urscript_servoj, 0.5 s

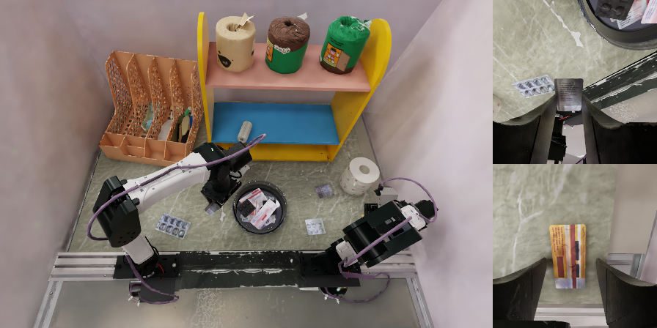R joints -65 76 35 -35 -25 -62, 134 -484 17, 48 0 -87, 0 -100 0, 64. L joints -53 94 81 -71 -2 -12, 171 80 140, 9 -6 -99, -65 -76 -1, 31. Camera -175 24 944, 52 -5 -85, -2 -100 4
servoj([-1.1320, 1.3337, 0.6034, -0.6111, -0.4392, -1.0797]) # right
rq_move(75) # right
servoj([-0.9279, 1.6390, 1.4149, -1.2427, -0.0307, -0.2062]) # left
rq_move(168) # left

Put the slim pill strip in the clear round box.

servoj([-1.1351, 1.3423, 0.5994, -0.6140, -0.4607, -1.0914]) # right
rq_move(73) # right
servoj([-1.0546, 1.8343, 1.5967, -1.1900, -0.0524, -0.2950]) # left
rq_move(200) # left
